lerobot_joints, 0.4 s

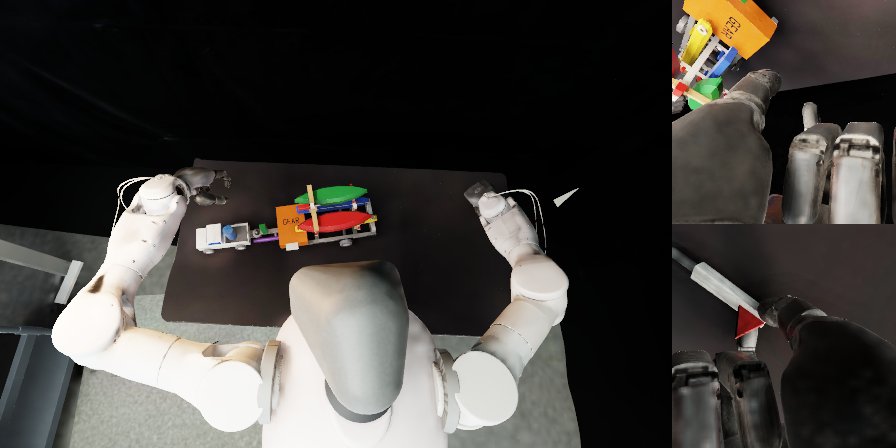R joints 83 -45 -27 47 -121 -6 8, 574 -442 10, 12 -38 -92, -97 -25 -2, 9, tips -39 -88 189, -36 -106 193, -20 -80 98, 0 -81 92, 18 -88 81. L joints 114 -78 -32 85 -82 17 11, 489 389 219, 2 -35 -94, 99 12 -2, 33, tips -43 76 191, -41 121 197, -16 79 100, 3 80 94, 21 85 83. Camera 67 45 1156, 34 1 -94, 4 -100 0
{"right_j1.pos": 83.2, "right_j2.pos": -45.5, "right_j3.pos": -27.4, "right_j4.pos": 46.7, "right_j5.pos": -121.0, "right_j6.pos": -5.7, "right_j7.pos": 8.3, "right_grip.pos": 9, "right_thumb_x.pos": -39.1, "right_thumb_y.pos": -88.1, "right_thumb_z.pos": 189.3, "right_index_x.pos": -35.9, "right_index_y.pos": -106.1, "right_index_z.pos": 193.1, "right_middle_x.pos": -20.5, "right_middle_y.pos": -79.6, "right_middle_z.pos": 98.2, "right_ring_x.pos": -0.1, "right_ring_y.pos": -80.7, "right_ring_z.pos": 92.5, "right_little_x.pos": 18.2, "right_little_y.pos": -88.2, "right_little_z.pos": 80.8, "left_j1.pos": 113.8, "left_j2.pos": -77.6, "left_j3.pos": -32.1, "left_j4.pos": 85.1, "left_j5.pos": -81.5, "left_j6.pos": 17.0, "left_j7.pos": 10.5, "left_grip.pos": 34, "left_thumb_x.pos": -43.1, "left_thumb_y.pos": 76.1, "left_thumb_z.pos": 191.2, "left_index_x.pos": -40.6, "left_index_y.pos": 120.9, "left_index_z.pos": 196.7, "left_middle_x.pos": -16.2, "left_middle_y.pos": 79.4, "left_middle_z.pos": 100.4, "left_ring_x.pos": 3.0, "left_ring_y.pos": 79.5, "left_ring_z.pos": 93.8, "left_little_x.pos": 21.4, "left_little_y.pos": 84.9, "left_little_z.pos": 82.7}

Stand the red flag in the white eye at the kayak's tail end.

{"right_j1.pos": 86.9, "right_j2.pos": -48.3, "right_j3.pos": -27.8, "right_j4.pos": 51.8, "right_j5.pos": -121.8, "right_j6.pos": -2.9, "right_j7.pos": 8.3, "right_grip.pos": 0, "right_thumb_x.pos": -39.1, "right_thumb_y.pos": -88.1, "right_thumb_z.pos": 189.3, "right_index_x.pos": -35.9, "right_index_y.pos": -106.1, "right_index_z.pos": 193.1, "right_middle_x.pos": -20.5, "right_middle_y.pos": -79.6, "right_middle_z.pos": 98.2, "right_ring_x.pos": -0.2, "right_ring_y.pos": -80.7, "right_ring_z.pos": 92.5, "right_little_x.pos": 18.1, "right_little_y.pos": -88.3, "right_little_z.pos": 80.8, "left_j1.pos": 113.8, "left_j2.pos": -77.6, "left_j3.pos": -32.1, "left_j4.pos": 85.1, "left_j5.pos": -81.5, "left_j6.pos": 17.1, "left_j7.pos": 10.5, "left_grip.pos": 37, "left_thumb_x.pos": -43.1, "left_thumb_y.pos": 76.1, "left_thumb_z.pos": 191.2, "left_index_x.pos": -40.6, "left_index_y.pos": 120.7, "left_index_z.pos": 196.7, "left_middle_x.pos": -16.1, "left_middle_y.pos": 79.3, "left_middle_z.pos": 100.5, "left_ring_x.pos": 3.0, "left_ring_y.pos": 79.5, "left_ring_z.pos": 93.8, "left_little_x.pos": 21.4, "left_little_y.pos": 84.9, "left_little_z.pos": 82.7}
